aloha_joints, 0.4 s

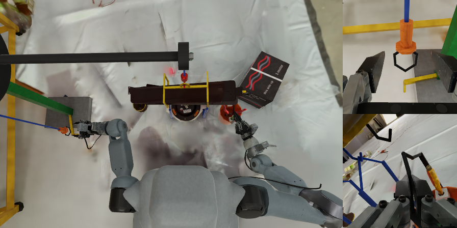R joints -94 22 -2 106 78 42 -10, 375 -269 320, 91 38 -15, 27 -84 -46, 6. L joints 74 -78 -44 -102 -33 6 -80, 282 627 326, 0 95 -33, 100 0 0, 58. Camera 127 -7 1591, 19 7 -98, 1 -100 -6
[1.290, -1.358, -0.776, -1.787, -0.582, 0.107, -1.399, 0.57, -1.647, 0.382, -0.027, 1.844, 1.358, 0.740, -0.183, 0.06]

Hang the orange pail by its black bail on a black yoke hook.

[1.290, -1.358, -0.776, -1.787, -0.582, 0.107, -1.399, 0.58, -1.686, 0.454, 0.122, 1.934, 1.283, 0.644, -0.024, 0.00]
